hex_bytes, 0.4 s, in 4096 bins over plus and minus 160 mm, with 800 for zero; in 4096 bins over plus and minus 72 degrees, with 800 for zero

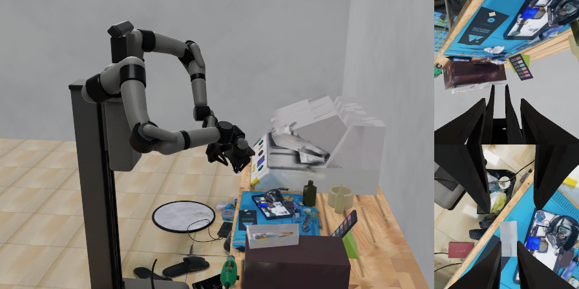R 78 723 1701, -4 92 38, 84 -17 52, 15. L 50 707 1746, 55 56 -62, 81 -18 56, 35. Camera 889, 0 34 94, 100 0 0

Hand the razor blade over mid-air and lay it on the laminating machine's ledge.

8067F9806800800800E408028017FD8047F57FA9B4
